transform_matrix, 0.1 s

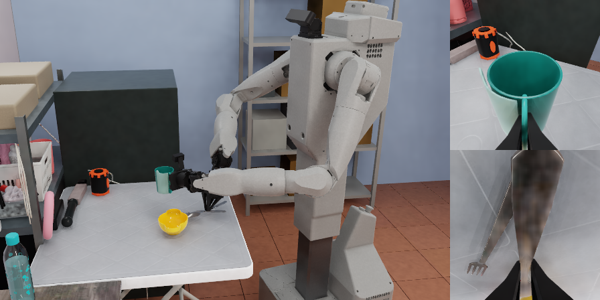R 528 -8 41, 33 10 -94, -26 97 2, 10. L 668 -57 177, 28 -92 -27, -96 -29 -1, 5. Camera 1050 1641 931, -32 -88 -34, -94 34 0
right matrix: -0.909 -0.260 0.325 0.528 -0.239 0.965 0.104 -0.008 -0.341 0.016 -0.940 0.041; gripper: 0.010
left matrix: 0.072 -0.958 0.277 0.668 -0.260 -0.286 -0.922 -0.057 0.963 -0.006 -0.269 0.177; gripper: 0.005

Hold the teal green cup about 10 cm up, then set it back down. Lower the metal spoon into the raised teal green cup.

right matrix: -0.906 -0.259 0.334 0.530 -0.236 0.966 0.108 -0.008 -0.351 0.019 -0.936 0.043; gripper: 0.000
left matrix: 0.072 -0.958 0.276 0.668 -0.261 -0.285 -0.922 -0.057 0.963 -0.006 -0.270 0.177; gripper: 0.000
